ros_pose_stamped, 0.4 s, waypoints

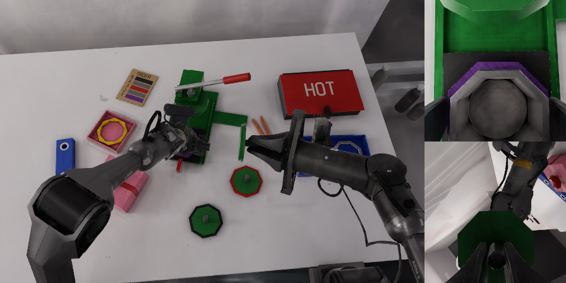R 250 -99 290, 44 87 -24, -64 11 -76, 12. L 388 50 38, 42 -12 -90, -28 -96 0, 81. Camera -3 0 860, 42 -3 -91, -7 -100 0
right_pose: {position: {x: 0.2499, y: -0.0987, z: 0.2904}, orientation: {x: -0.665, y: 0.423, z: 0.060, w: 0.612}}
right_gripper: {position: 0.0118}
left_pose: {position: {x: 0.3884, y: 0.0505, z: 0.0379}, orientation: {x: 0.965, y: -0.136, z: 0.222, w: 0.030}}
left_gripper: {position: 0.0810}

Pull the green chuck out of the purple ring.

right_pose: {position: {x: 0.2493, y: -0.0977, z: 0.2896}, orientation: {x: -0.666, y: 0.422, z: 0.055, w: 0.613}}
right_gripper: {position: 0.0019}
left_pose: {position: {x: 0.3886, y: 0.0504, z: 0.0376}, orientation: {x: 0.967, y: -0.134, z: 0.215, w: 0.027}}
left_gripper: {position: 0.0720}
